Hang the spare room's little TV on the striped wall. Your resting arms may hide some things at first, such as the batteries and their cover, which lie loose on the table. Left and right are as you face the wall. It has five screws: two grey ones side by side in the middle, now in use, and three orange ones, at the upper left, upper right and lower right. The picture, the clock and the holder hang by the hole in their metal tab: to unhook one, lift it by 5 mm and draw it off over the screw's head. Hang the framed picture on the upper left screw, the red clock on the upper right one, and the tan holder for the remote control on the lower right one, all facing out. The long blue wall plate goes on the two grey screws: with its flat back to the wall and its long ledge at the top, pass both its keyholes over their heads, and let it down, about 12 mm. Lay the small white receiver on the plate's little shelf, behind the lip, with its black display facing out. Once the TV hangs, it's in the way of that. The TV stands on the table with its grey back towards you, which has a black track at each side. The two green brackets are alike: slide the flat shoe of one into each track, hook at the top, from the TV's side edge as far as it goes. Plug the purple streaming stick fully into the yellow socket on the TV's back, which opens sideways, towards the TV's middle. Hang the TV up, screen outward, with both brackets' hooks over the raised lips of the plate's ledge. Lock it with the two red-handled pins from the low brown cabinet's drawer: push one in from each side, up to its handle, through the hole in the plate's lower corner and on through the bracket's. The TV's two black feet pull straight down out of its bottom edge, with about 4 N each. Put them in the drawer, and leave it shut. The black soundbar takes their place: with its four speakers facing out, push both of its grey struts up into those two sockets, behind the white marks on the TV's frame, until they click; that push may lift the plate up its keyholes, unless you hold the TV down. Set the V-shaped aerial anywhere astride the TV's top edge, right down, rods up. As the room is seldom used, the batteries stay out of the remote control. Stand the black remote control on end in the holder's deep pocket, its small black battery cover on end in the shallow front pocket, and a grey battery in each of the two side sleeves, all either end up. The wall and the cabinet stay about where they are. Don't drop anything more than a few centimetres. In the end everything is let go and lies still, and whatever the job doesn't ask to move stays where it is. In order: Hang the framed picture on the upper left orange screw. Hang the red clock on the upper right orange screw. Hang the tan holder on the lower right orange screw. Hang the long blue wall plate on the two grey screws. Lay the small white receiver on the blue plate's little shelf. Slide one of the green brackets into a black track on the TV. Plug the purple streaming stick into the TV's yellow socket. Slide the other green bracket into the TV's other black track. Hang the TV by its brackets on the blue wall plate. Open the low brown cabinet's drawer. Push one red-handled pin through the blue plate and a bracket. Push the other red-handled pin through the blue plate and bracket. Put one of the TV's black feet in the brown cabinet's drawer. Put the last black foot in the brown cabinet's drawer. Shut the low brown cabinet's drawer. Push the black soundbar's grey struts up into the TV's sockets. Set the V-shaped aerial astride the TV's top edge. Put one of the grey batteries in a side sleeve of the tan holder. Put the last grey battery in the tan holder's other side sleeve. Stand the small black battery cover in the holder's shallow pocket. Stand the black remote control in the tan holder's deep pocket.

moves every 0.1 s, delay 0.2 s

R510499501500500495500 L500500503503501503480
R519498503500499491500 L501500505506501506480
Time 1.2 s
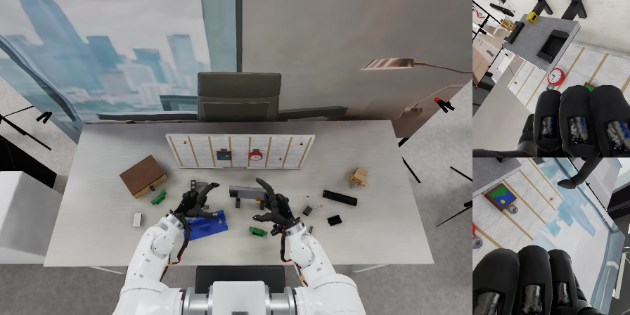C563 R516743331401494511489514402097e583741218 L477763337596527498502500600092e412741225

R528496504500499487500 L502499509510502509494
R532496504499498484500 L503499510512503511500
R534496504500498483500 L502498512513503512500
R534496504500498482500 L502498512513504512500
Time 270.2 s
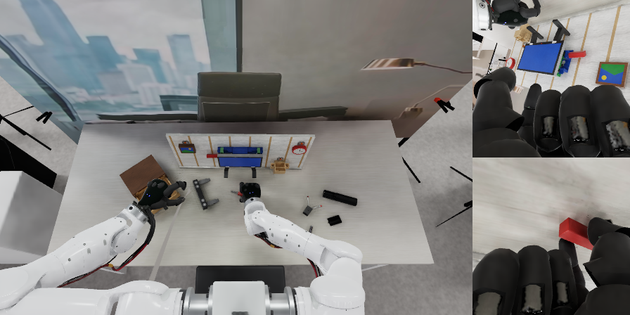C563 R507807360460591512471500404024e582740278 L451739337585552505504485599023e375669251

R500500499501500500475
R500500499501500500475
R500500499500500500489
R500500500500500500489
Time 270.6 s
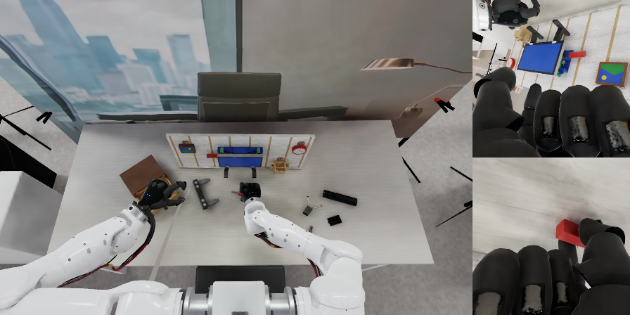C563 R507807360460591513471500404014e582740278 L451739337585552505504485599023e375669251

R500500500500500500489
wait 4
R500487500
R500474500
R501457501504498500490
R503449500507497500490e520490498
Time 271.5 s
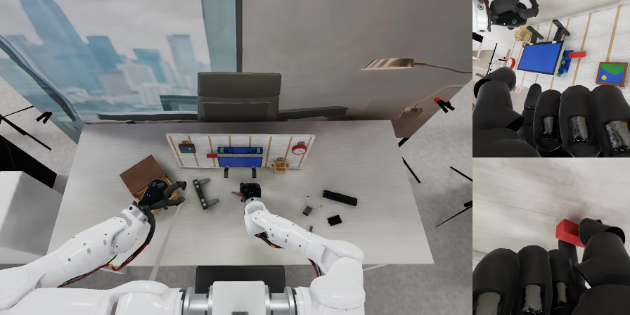C563 R507804359460591512470499405014e584739278 L451739337585552505504485599023e375669251

R508447498512495499490e524492488
R512449495515493500490
R519465492516493499490
R526476495518494499490
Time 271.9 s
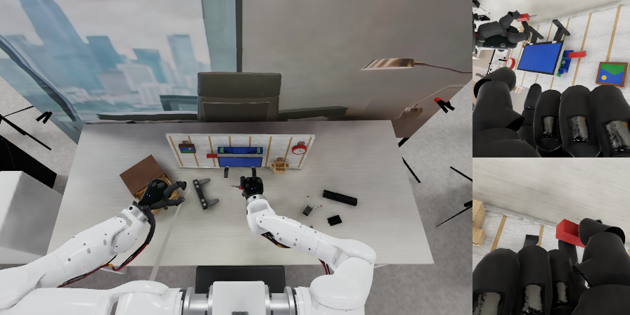C563 R509781358459588523478515404014e593735276 L451739337585552505504485599023e375669251

R530490494517495499490e522497464
R533497495517496499490e518499462
R533506493515497499490
R533509495514498499490
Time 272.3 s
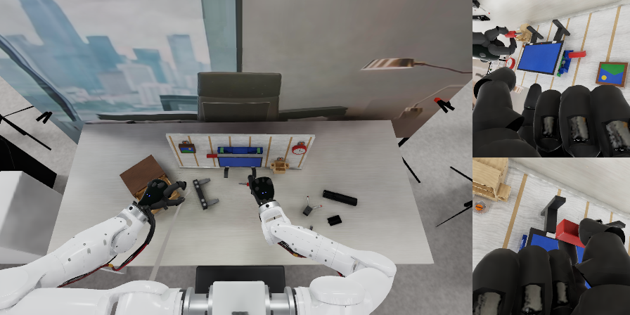C563 R519772357456579544486542410014e602732266 L451739337585552505504485599023e375669251

R532509498514498499490
R531509500515498498490
R531507504516499498490
R529506508517499499490
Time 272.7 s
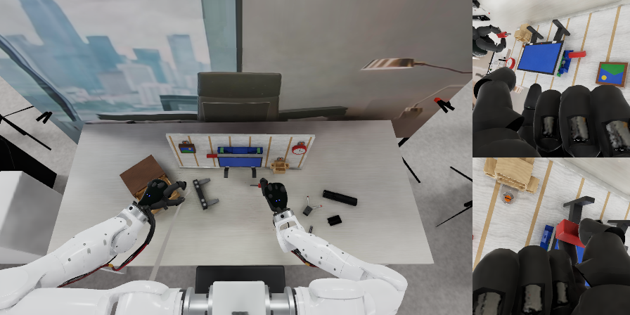C563 R529774357455568557489559420014e605731258 L451739337585552505504485599023e375669251

R525502516518499499490e485515498
R521500522518500498490
R515496529517502498490
R509493535516503498490
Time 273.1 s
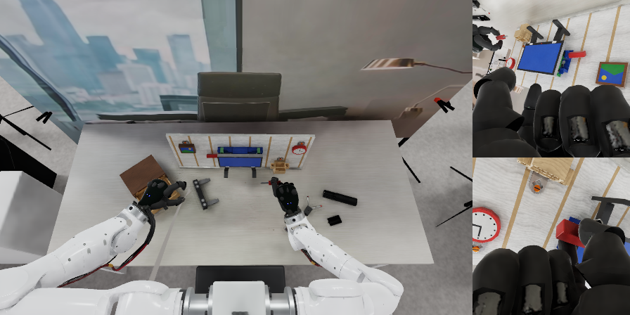C563 R541774362454550574493581441014e601735257 L451739337585552505504485599023e375669251

R504491528512503499490
R501492526509502500490
R500493526509501499490
R501492526508502499490
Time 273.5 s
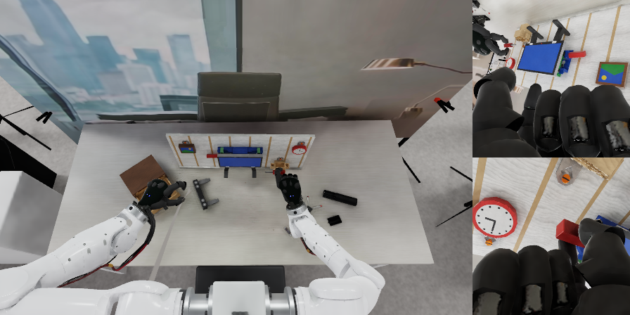C563 R543772373457537583493590457014e592741264 L451739337585552505504485599023e375669251

R500493521507502500490
R499496512504501500490
R499498511
R499499511
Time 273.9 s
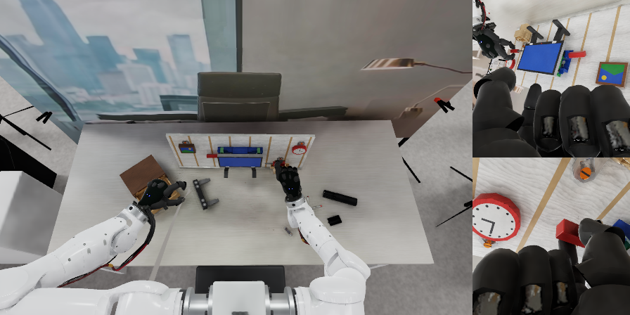C563 R543770380460529587493594465014e584742271 L451739337585552505504485599023e375669251

R498498510
R498498509
R498498508
R498498508e489502505
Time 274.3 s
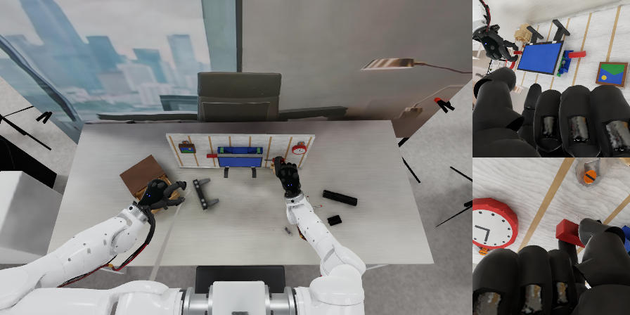C563 R543770384460529587493594465014e582742274 L451739337585552505504485599023e375669251

R498498508501499500490e488502505
R501500506
R500500503
R499499502
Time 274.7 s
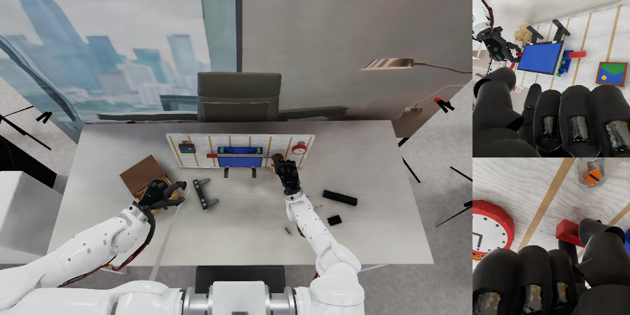C563 R543769387459529587494594466013e579743276 L451739337585552505504485599023e375669251

hold
hold
hold
hold
